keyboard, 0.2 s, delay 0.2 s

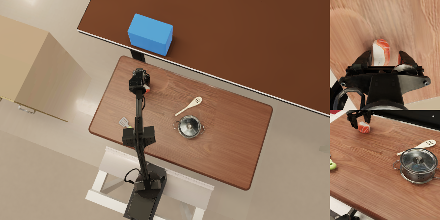R -104 1037 316, 0 100 -2, -62 -1 -79, 46. Camera 1076, 0 98 20, 100 0 0

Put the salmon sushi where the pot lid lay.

> d1 r19 s28 i1 z6
